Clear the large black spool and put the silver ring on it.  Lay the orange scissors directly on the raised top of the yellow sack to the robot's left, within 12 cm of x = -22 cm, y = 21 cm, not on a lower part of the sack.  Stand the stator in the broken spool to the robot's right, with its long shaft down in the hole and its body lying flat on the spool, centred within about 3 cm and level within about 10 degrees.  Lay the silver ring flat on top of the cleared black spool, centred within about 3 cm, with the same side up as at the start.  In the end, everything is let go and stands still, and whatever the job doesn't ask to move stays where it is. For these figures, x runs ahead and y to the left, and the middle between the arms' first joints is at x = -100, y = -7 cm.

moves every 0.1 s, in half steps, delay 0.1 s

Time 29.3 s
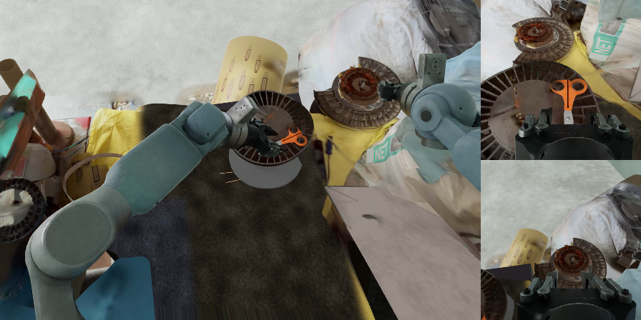C561 R578705411501570572600501498035e618638277 L520745396559574531546500411050e427659302

L500500500
L500500500
hold
hold
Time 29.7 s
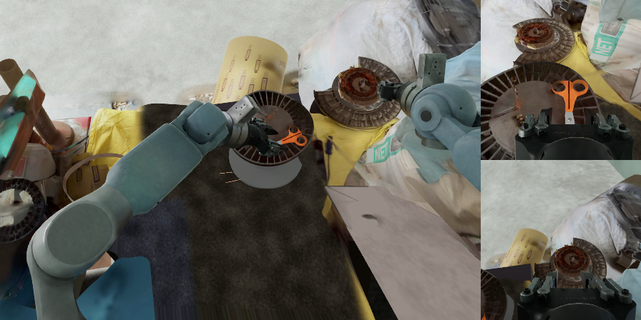C561 R578705411501570572600501498035e618638277 L520745397560574531546500411050e427659303

L500502498500500500460
L500502498500500500460
L498502500500500500462
L498502500500500500481
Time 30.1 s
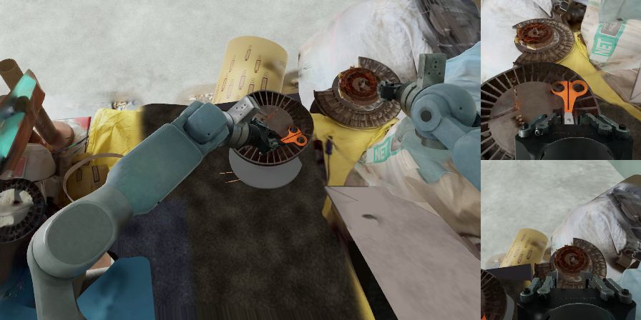C561 R578705411501570572600501498035e618638277 L520745397560574531546500411016e427659302

L498502500500500500487
L498502500500500500487
L498502498500500500487
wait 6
L488464503500492500490
L478428506500484500490
L459414515502476498490
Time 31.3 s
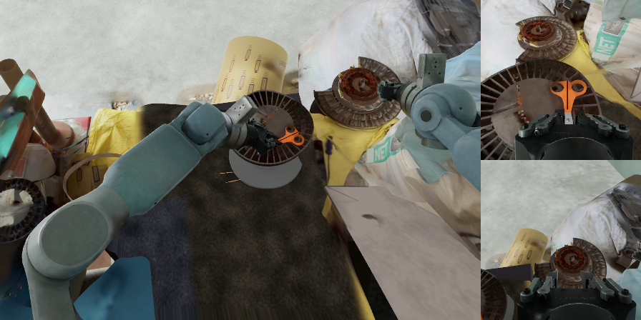C561 R578705411501570572600501498035e618638277 L518742397557575533550500413014e424658301

L443426519504470498490
L433460516502468498490
L441478513500472498490
L456488508500480498490e485474485
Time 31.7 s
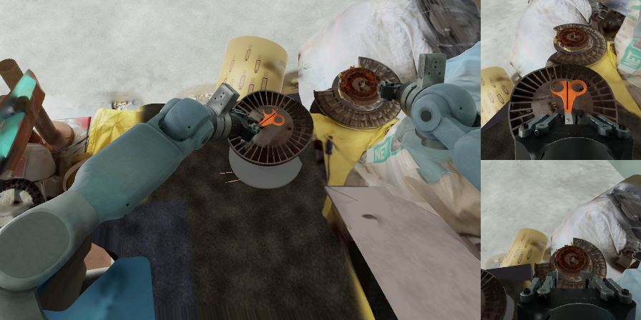C561 R578705411501570572600501498035e618638277 L504732401549574546568501427013e415651296

L453486512502478498490e489468483
L435486519502472502490
L445488515500478500490
L451488512500478500490
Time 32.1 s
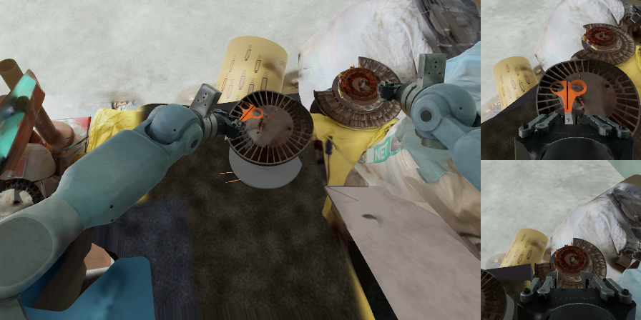C561 R578705411501570572600501498035e618638277 L493731403540574554580500440013e411648293

L439488517502472500490
L451488516502478500490e495476488
L451488516502478498490e501474490
L437492519502474500490
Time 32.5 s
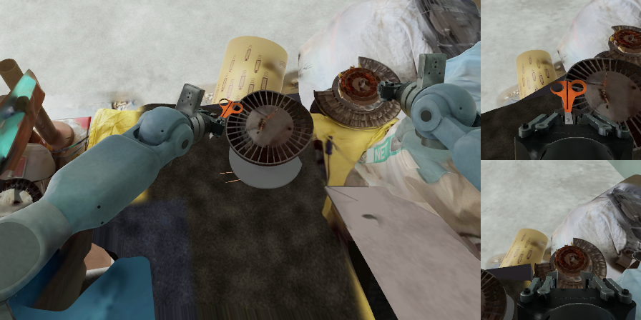C561 R578705411501570572600501498035e618638277 L481730406530574560590500456013e408646291

L441496517502478500490
L443498517502478500490
L439500519500474500490
L439502519500476498490
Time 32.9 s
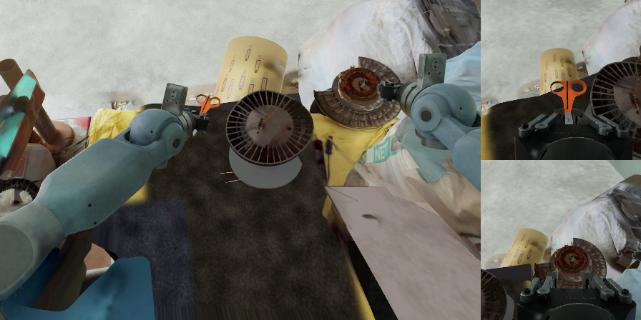C561 R578705411501570572600501498035e618638277 L468731409518574564596501472013e406645290

L437506519502476498490
L429510520502474500490e500498500
L433512520502476500490e504500502
L432510522502476500490
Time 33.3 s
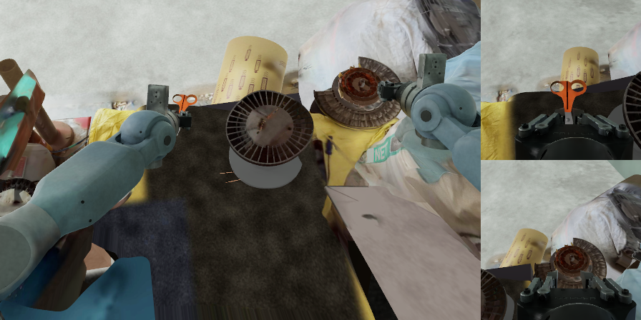C561 R578705411501570572600501498035e618638277 L454734412506574567599500490013e405646290

L436512521502476500490
L429520520500476500490
L459510513500486498490
L459508515502486500490
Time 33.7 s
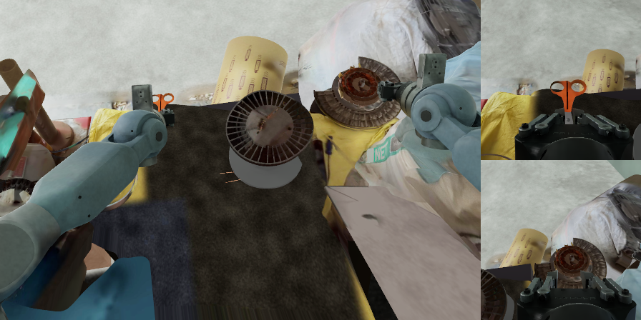C561 R578705411501570572600501498035e618638277 L442738415496575567600501505013e405648290

L445514519502480500490
L435524519502476500490
L461514515502486498490
L463514515500488498490e492530505
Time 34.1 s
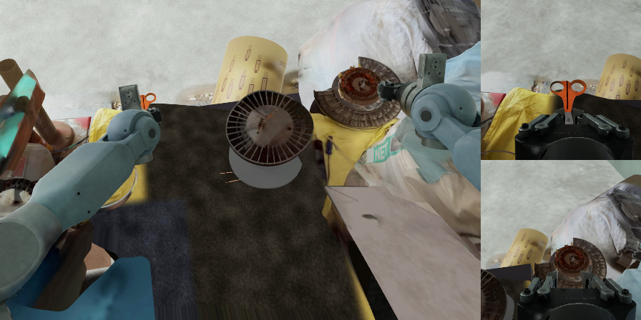C561 R578705411501570572600501498035e618638277 L431742418487574566598501518013e405652292

L447516518502482500490e495538508
L435524519502478498490
L463512513502486498490
L461510515502486500490
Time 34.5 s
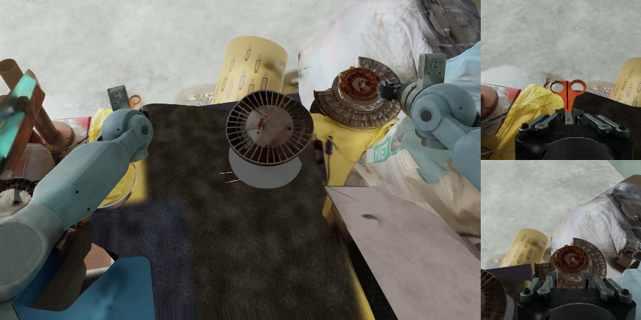C561 R578705411501570572600501498035e618638277 L420747420479574564596501529013e405659293

L453518520502482498490
L437526519502478498490e505546512
L443534519502480500490e507554511
L455546516502484498490
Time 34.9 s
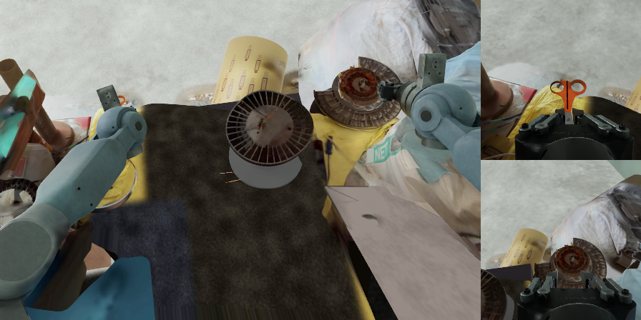C561 R578705411501570572600501498035e618638277 L409752423471574561591501541013e406665295

L467544513502488498490
L481544510502492500490
L495544508
L500546504
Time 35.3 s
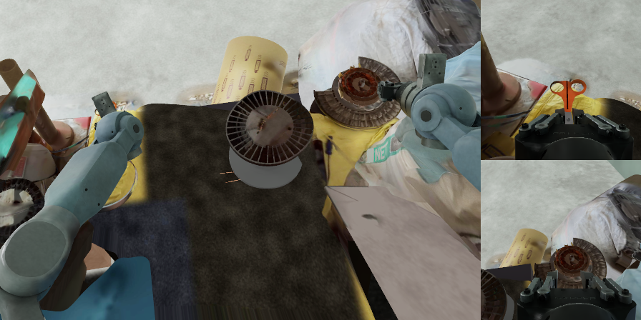C561 R578705411501570572600501498035e618638277 L404762424467574559588501548013e408673297

L498526504
L498518504e502524500
L501516508e502526500
L502522502
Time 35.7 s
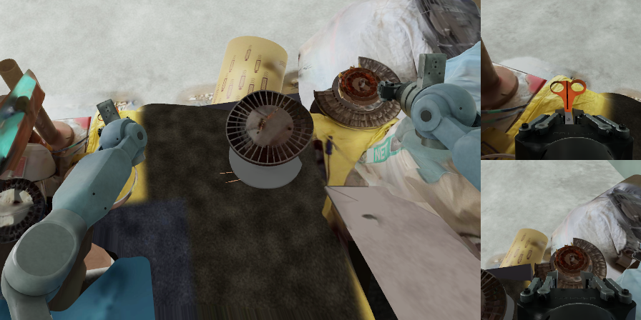C561 R578705411501570572600501498035e618638277 L403769424467574559588501547013e410678298

L500514504
L504504506
L504504506
L504506506
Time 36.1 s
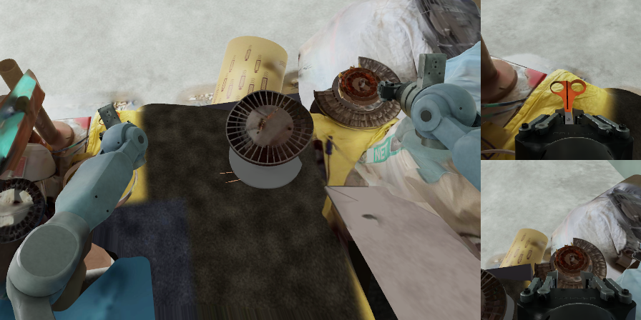C561 R578705411501570572600501498035e618638277 L403772424467574559588501548013e410681298

L504510506
L502508506
L500502506
L502498504
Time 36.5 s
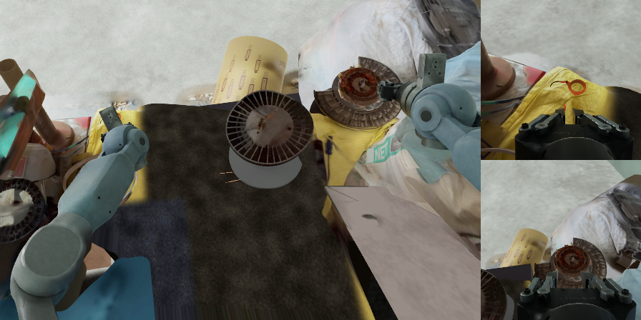C561 R578705411501570572600501498035e618638277 L403775424467574559588501548013e411683298

L502498504
L502498504
L504498504
L504498502
L504498502
L504498502
L502498502
L502498502
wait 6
L502500502500500498538
L502500502500500500538
L500500500500500500530
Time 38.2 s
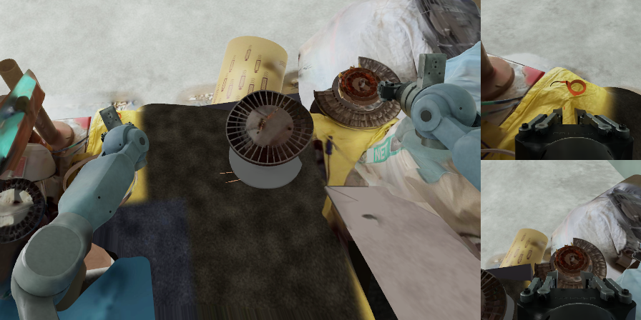C561 R578705411501570572600501498035e618638277 L403775425468574559588500548029e411683298

L500500500500500500511
hold
hold
hold
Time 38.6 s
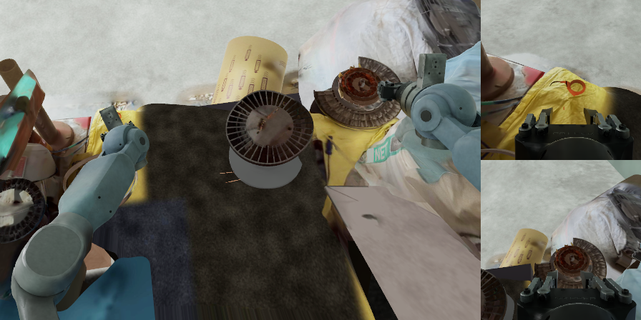C561 R578705411501570572600501498035e618638277 L404775425468574559588500548049e411682298

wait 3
L500462494
L501426490
L509402483500506500500
L516408473500512500500
L522444452498522500500
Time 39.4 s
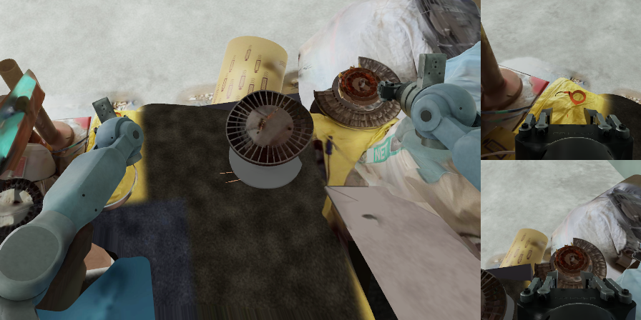C561 R578705411501570572600501498035e618638277 L403761421468574559589501546049e404674295

L527474438496532500500
L520498448494524500500
L520502448494524502500
L527502438496532502500
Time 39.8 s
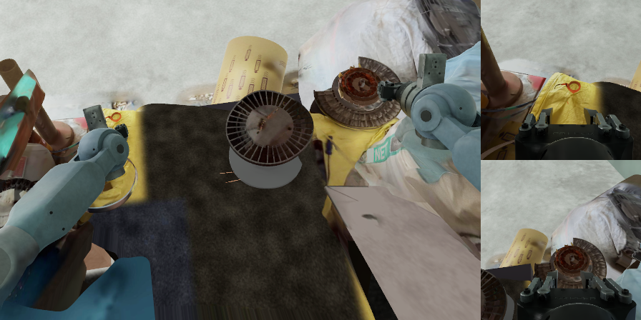C561 R578705411501570572600501498035e618638277 L407755411479575562595502530049e392665286

L512504451496522500500e459492461
L518506450494522500500
L527502442496532500500
L514504453496522502500
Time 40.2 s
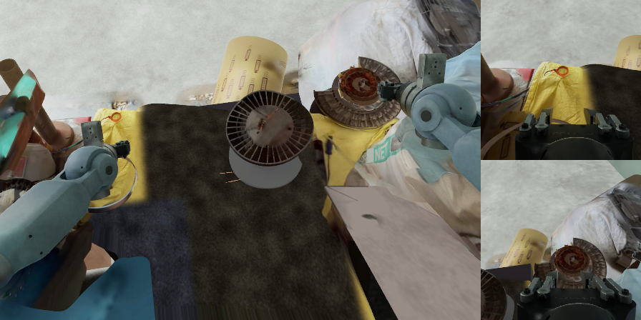C561 R578705411501570572600501498035e618638277 L410756401490577563599503511049e384663277

L514506451496520502500
L525502440496532502500
L510504451496522500500
L512506451496520500500
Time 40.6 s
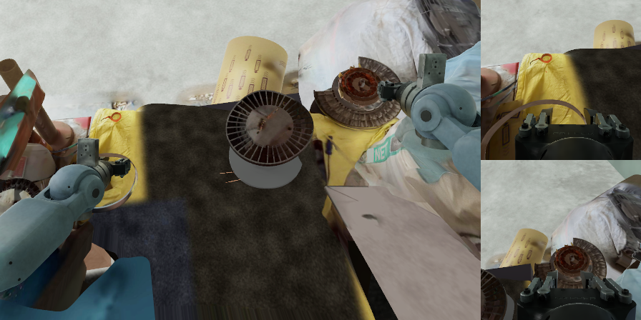C561 R578705411501570572600501498035e618638277 L413757390501578562600505493049e377660269

L519506444496526502500e485476467
L512508451496520500500e490472475
L513510463498516502500
L511512469498512502500
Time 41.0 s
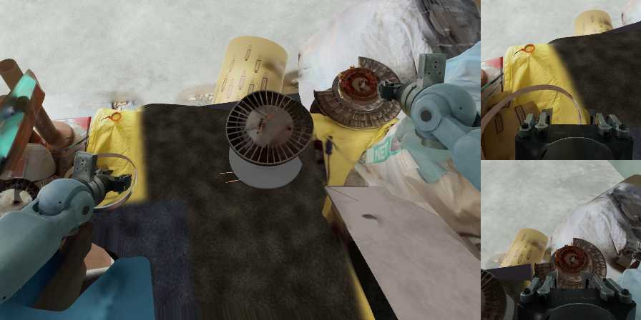C561 R578705411501570572600501498035e618638277 L416758381510580560597505478049e374657263

L514516471498510500500
L510512477498508500500
L506510481498506500500e502486498
L505506486e504482500
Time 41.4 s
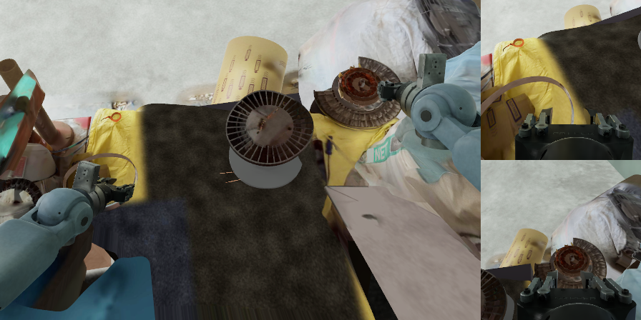C561 R578705411501570572600501498035e618638277 L419761376514580558596505471049e373657261

L507506485500506502500
L509506485498506500500
L507506485498504500500
L503506490
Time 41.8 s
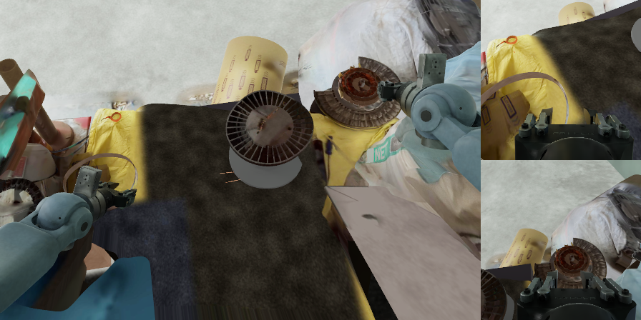C561 R578705411501570572600501498035e618638277 L420762373515581557595505468049e374655261

L501504492
Le504490502
Le504490504
hold
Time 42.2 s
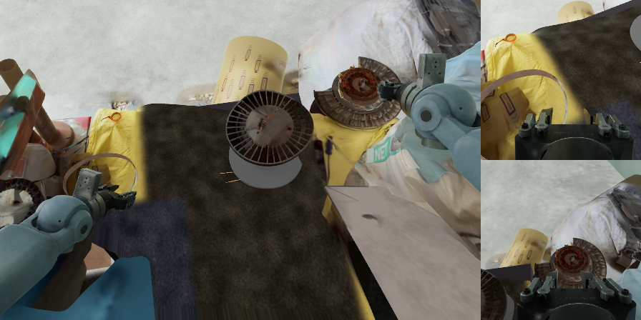C561 R578705411501570572600501498035e618638277 L420763372515581557594505467049e374654260

hold
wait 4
L503522514
L502544526500502500500
L500550524
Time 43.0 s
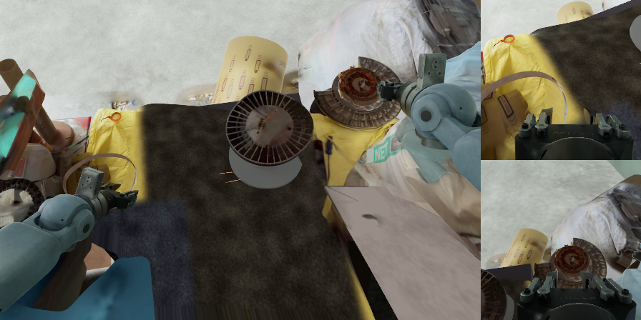C561 R578705411501570572600501498035e618638277 L421765374516581557594505467049e375654263

L498538524
L502528522
L504526520
L501516510500500500460
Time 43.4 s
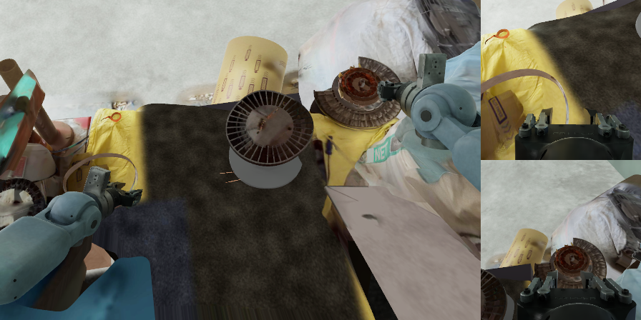C561 R578705411501570572600501498035e618638277 L421772378516581557594505466049e378658269

L500506504500500500460
L496500504500500500463
L498500502500500500482
L498500502500500500494
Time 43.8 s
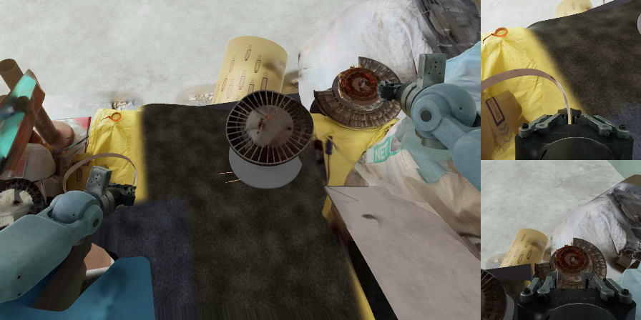C561 R578705411501570572600501498035e618638277 L422774379516581556594505466006e379659270

L498500500500500500494
L498500500500498500494
L498470502
L500440502
L499418508
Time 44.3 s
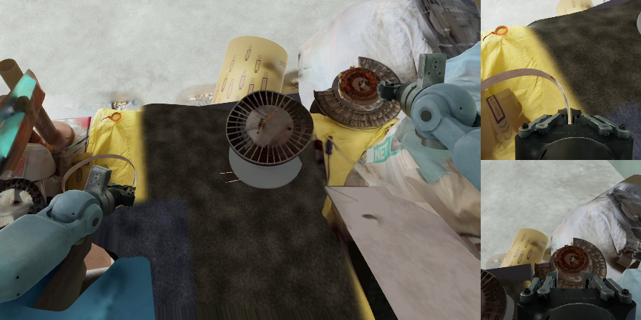C561 R578705411501570572600501498035e618638277 L422771378516582555594504466006e378657269

L499416508
L500450504
L500478506
hold
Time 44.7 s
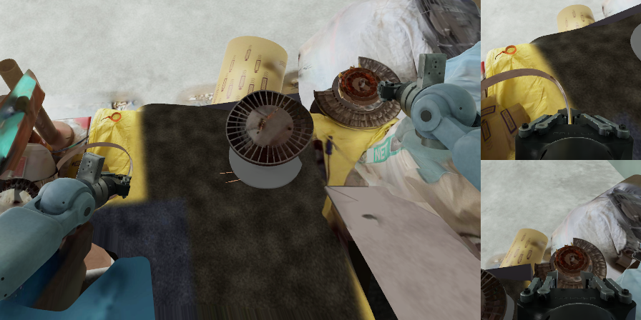C561 R578705411501570572600501498035e618638277 L422759379516581556594505466006e377652265

hold
hold
hold
hold
hold
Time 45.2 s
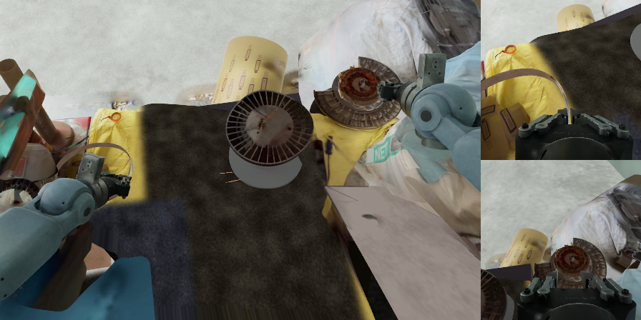C561 R578705411501570572600501498035e618638277 L422759379516581556594505467006e378652265

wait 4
L537470505500506500494
L573438512500510500494
L598414522502514498494
L596416520502514498494
L594426518502512500494e550442528
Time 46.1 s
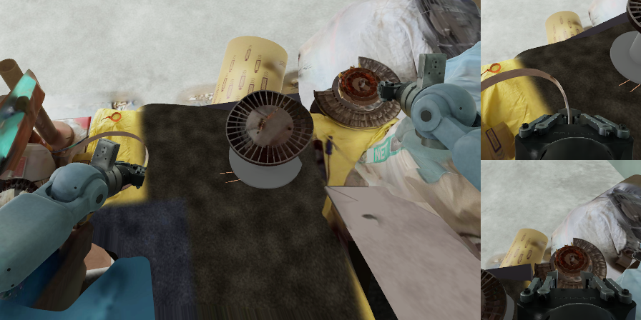C561 R578705411501570572600501498035e618638277 L435748381520581555592504460006e382647268

L598430520502512500494e561438531
L584448517502512502494
L565468515500508500494
L565476511500506500494
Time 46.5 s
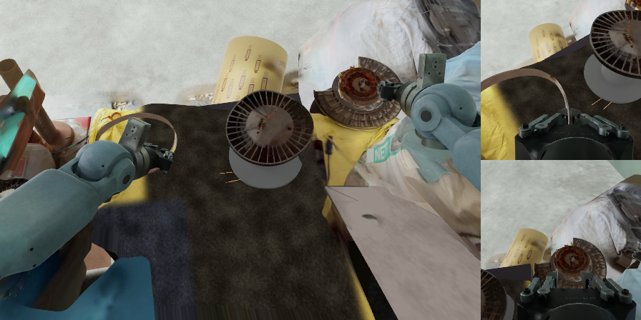C561 R578705411501570572600501498035e618638277 L454736385525581553588503453006e391638274

L547482510e545466516
L551488508500506500494e552462518
L553486514500506502494
L565484515500506500494
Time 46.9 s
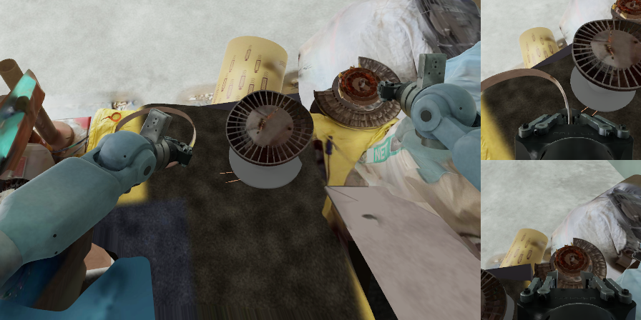C561 R578705411501570572600501498035e618638277 L465733386527581552586503450006e400633278

L547490510
L549498510500504500494e546484518
L559502511500506500494e554484524
L571496512502508500494
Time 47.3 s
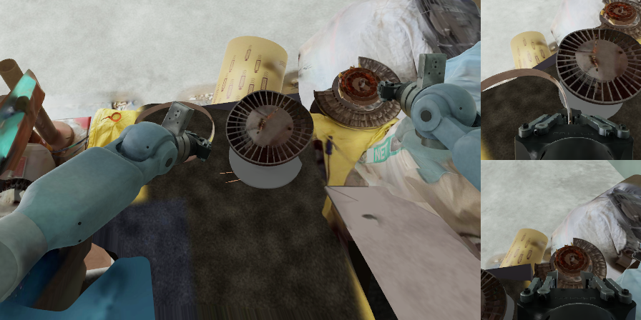C561 R578705411501570572600501498035e618638277 L477731388530581550585502447006e408631283

L543496513
L549500510500504500494
L561500513500506500494
L577500512500508500494
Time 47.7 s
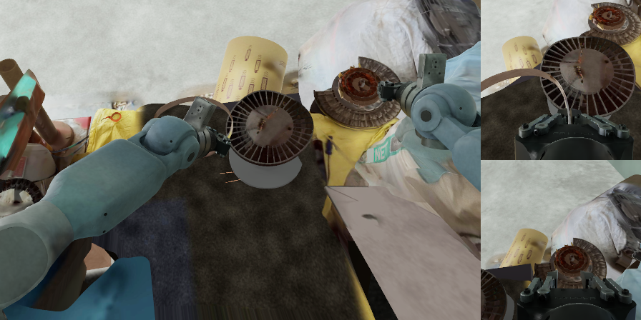C561 R578705411501570572600501498035e618638277 L488731391532581550583502444006e416631287

L549500508
L549500510500504498494
L559500513
L577502512500506500494
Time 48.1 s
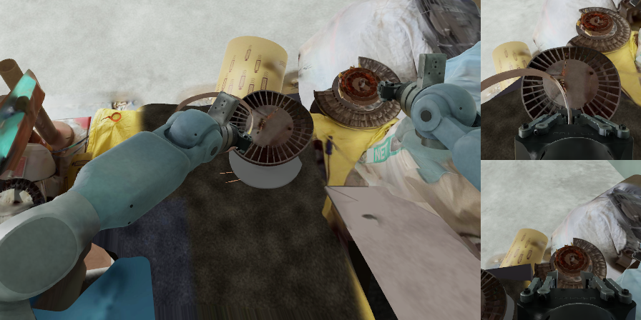C561 R578705411501570572600501498035e618638277 L500730393534581548581502441006e423632291

L551500508
L547500510500504500494e524522518
L559500513500504500494e530528522
L579500512500508498494
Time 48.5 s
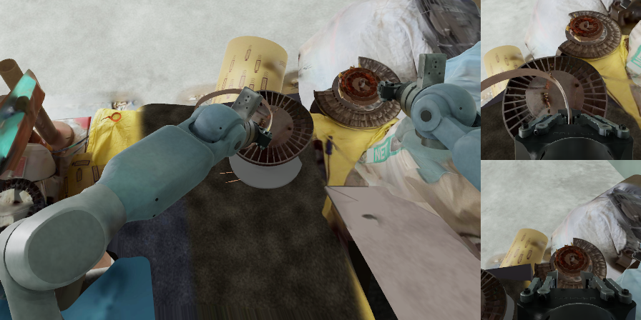C561 R578705411501570572600501498035e618638277 L511731395535581547579502438006e430636295

L553500510
L545506512500502498494
L555514512500504500494
L563516507500506498494
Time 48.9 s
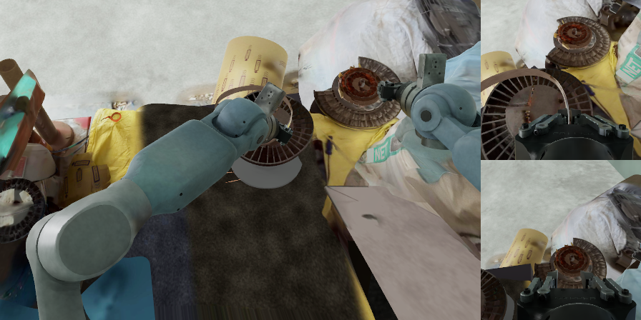C561 R578705411501570572600501498035e618638277 L523731397537581546576502435006e437642299

L547524504
L524530502
L514532499
L510520499
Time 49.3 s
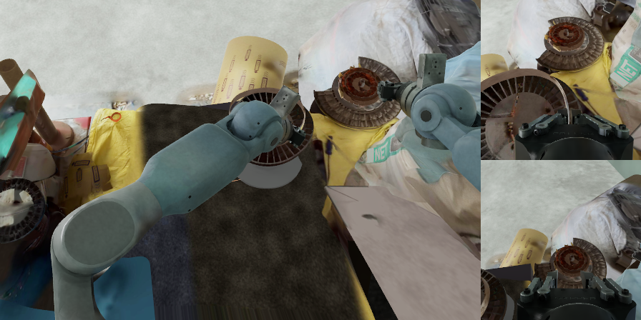C561 R578705411501570572600501498035e618638277 L530736398539580545575501434006e437655303

L506516500
L504516498
L502518500
L502518500
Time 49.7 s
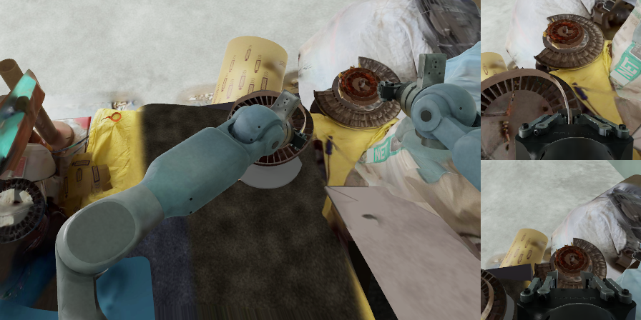C561 R578705411501570572600501498035e618638277 L531740398539580545575500434006e437658304

L502518498
L504514498
L502510500
L502508500
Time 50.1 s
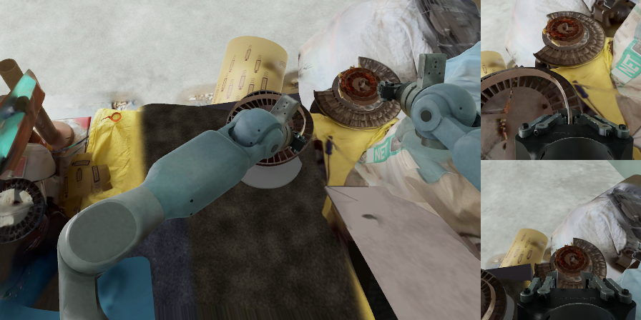C561 R578705411501570572600501498035e618638277 L531742398539580545575500434006e437660304

L502504500
L502502498
L502502498
L502502498
L502502498
L502502498
L502502498
L502502498
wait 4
L502502500500502500534
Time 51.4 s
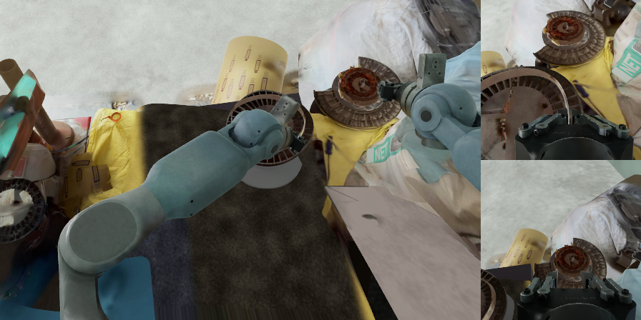C561 R578705411501570572600501498035e618638277 L531743398539580545575501434006e437661305

L502500500500502500534
L498500500500500502527
L498502500500500502509
hold
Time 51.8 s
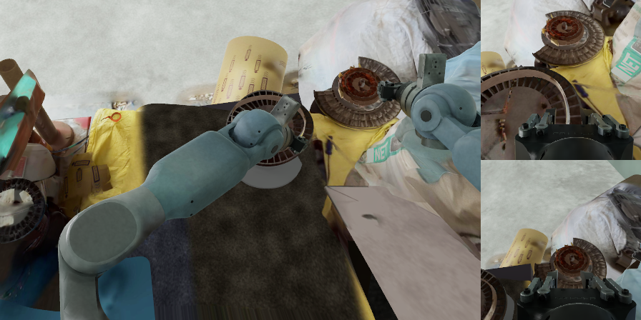C561 R578705411501570572600501498035e618638277 L531743398539580545575501433038e436661305

hold
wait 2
L489478489502500498500
L478456478504498496500
L466432483506500496500e454438478
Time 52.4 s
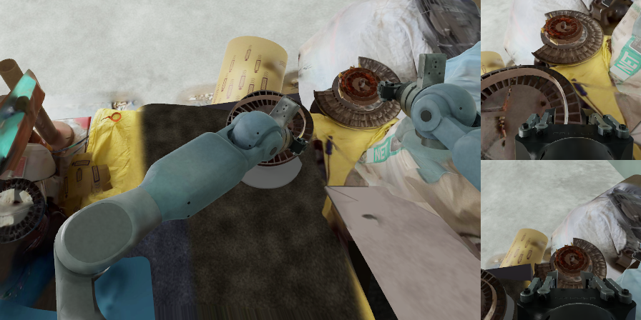C561 R578705411501570572600501498035e618638277 L529741396539580545575501434039e434659304

L465424485506502496500e458428471
L448418498508500497500
L444418505506500496500
L445416509506500496500
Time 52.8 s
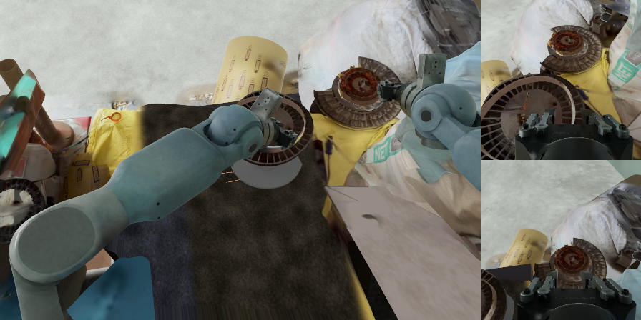C561 R578705411501570572600501498035e618638277 L521726394543577548574500433039e424648299

L445410511508498495500e467434461
L466444505506498498500e486448471
L482482503
L496506498
